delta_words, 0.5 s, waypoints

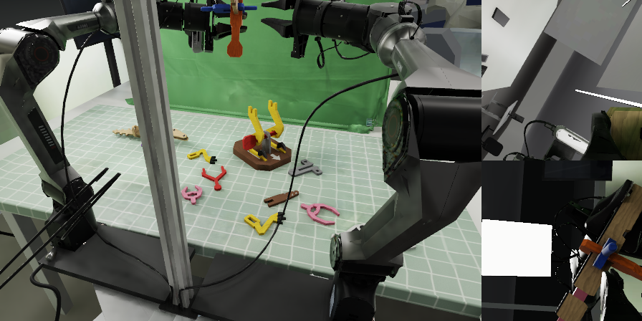R 57 77 656, -75 -2 66, 3 100 6, 22. L 0 111 764, 99 12 11, 5 -87 48, 24. Camera 531, 0 54 84, 100 0 0

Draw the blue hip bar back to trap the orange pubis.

R left 1 down 3 away 15 tipnear 3 cw 2 tipleft 2 open 1 L right 1 down 6 away 5 ccw 1 tipleft 1 close 24
